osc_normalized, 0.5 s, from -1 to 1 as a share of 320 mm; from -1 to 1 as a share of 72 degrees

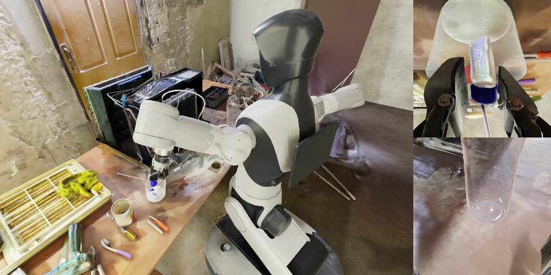R 340 -239 110, 68 72 -12, 73 -68 1, 126. L 223 449 81, -11 38 -92, -97 -23 2, 27. Camera -408 651 809, 63 -48 -61, -60 -80 0

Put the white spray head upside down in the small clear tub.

[0.000, 0.001, -0.002, 0.000, 0.000, 0.000, -1.00, 0.000, 0.000, 0.000, 0.000, 0.000, 0.000, 0.41]
